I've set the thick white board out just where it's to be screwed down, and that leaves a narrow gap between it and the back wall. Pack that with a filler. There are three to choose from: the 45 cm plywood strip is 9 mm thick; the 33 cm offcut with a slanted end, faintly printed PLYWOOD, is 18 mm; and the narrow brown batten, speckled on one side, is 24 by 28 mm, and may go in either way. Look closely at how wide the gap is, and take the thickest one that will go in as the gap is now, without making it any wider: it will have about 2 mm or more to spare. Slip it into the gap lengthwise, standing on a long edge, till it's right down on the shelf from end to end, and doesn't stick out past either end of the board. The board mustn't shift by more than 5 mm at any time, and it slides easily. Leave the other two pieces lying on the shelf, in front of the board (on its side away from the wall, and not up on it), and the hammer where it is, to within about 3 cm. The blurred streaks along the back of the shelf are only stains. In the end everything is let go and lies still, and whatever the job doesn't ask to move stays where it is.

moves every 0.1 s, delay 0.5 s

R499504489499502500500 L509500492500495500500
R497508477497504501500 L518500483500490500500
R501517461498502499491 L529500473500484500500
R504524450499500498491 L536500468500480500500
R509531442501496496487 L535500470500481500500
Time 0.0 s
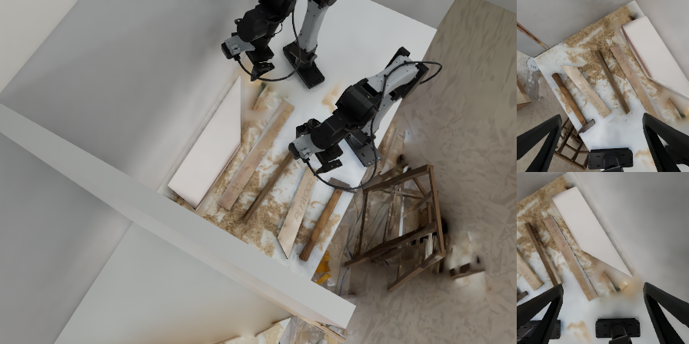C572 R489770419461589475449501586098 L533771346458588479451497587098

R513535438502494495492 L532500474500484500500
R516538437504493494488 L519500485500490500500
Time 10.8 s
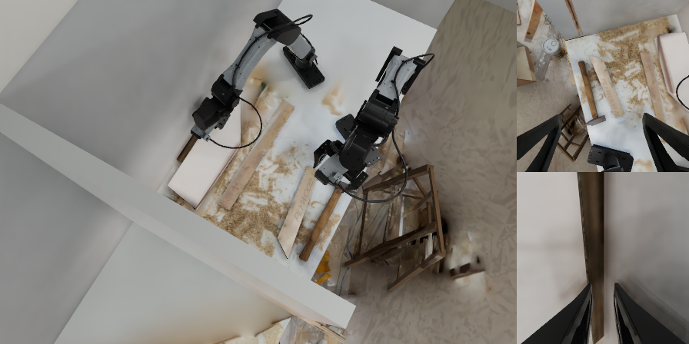C572 R452834405456589516422454542028 L548771332466588468427497569098

R507490499
R508485500
R510478497
R510472495
R511463493497501502500
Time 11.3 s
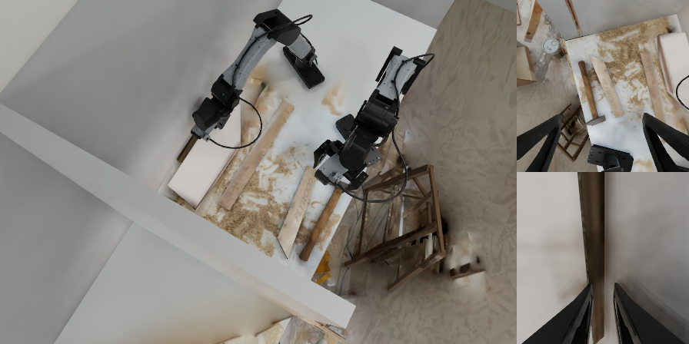C572 R452834405457589516422454542028 L548771332466588468427497569098

R511455492496502503500
R512448492496502504500
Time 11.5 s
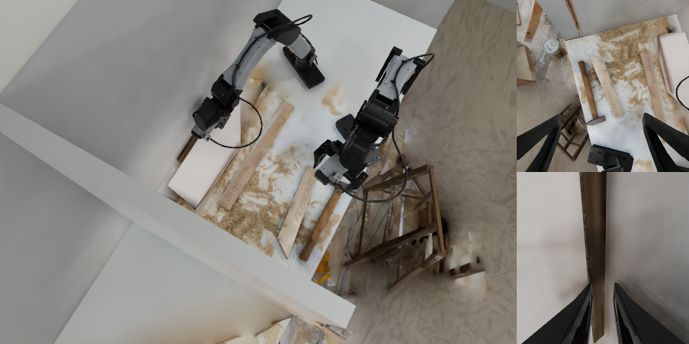C572 R453834406458589517421455541028 L548771332466588468427497569098

R515446492496502504500
R516450495497502503500
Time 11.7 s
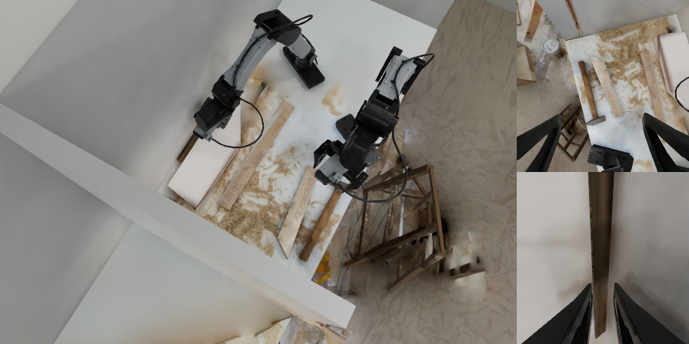C572 R455834406460590518420456540028 L548771332466588468427497569098

R515455498498502503500
R510465501498502502500
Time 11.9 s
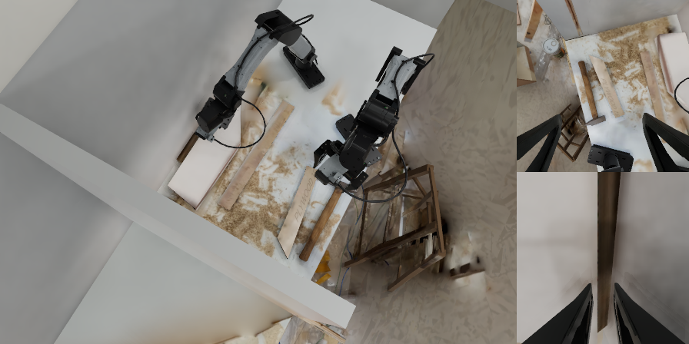C572 R457831405460590518419456540028 L548771332466588468427497569098

R506474503498502503500
R503479503498502503500
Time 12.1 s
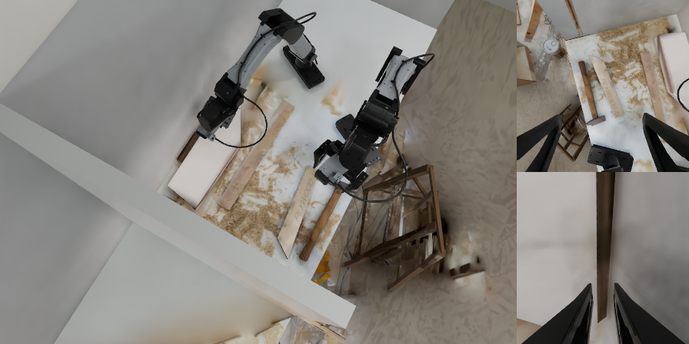C572 R458825403459590517420456540028 L548771332466588468427497569098

R502480501498502503500
R501480500497502503500
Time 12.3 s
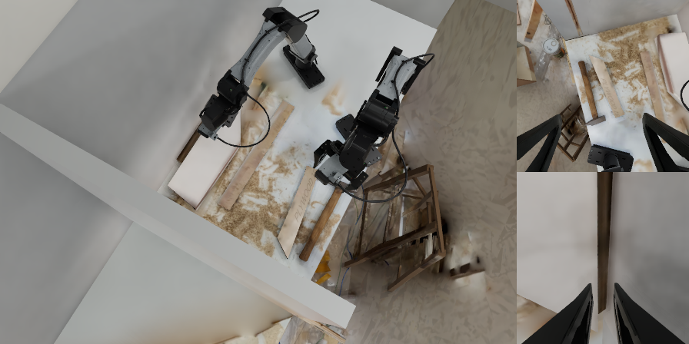C572 R460820402459590517420456540028 L548771332466588468427497569098

R501480499497501504500
R500481499497501504500
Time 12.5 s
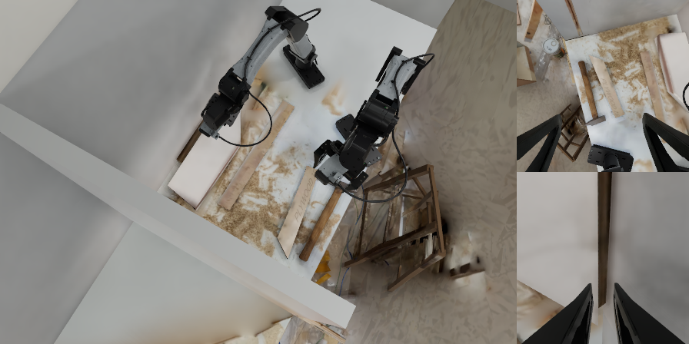C572 R462819402460590517420456540028 L548771332466588468427497569098

R500486499498500503500
R499494499
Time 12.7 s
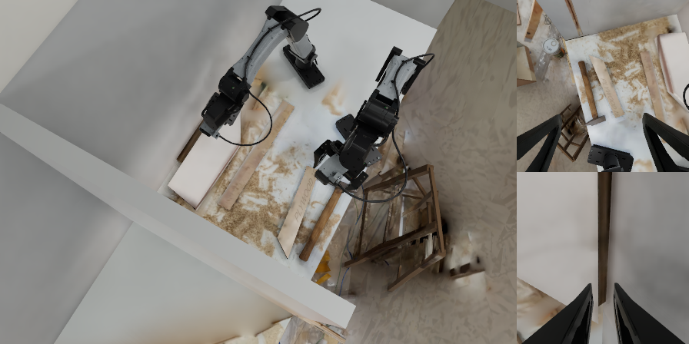C572 R462819402460590518420456541028 L548771332466588468427497569098

hold
R500504500
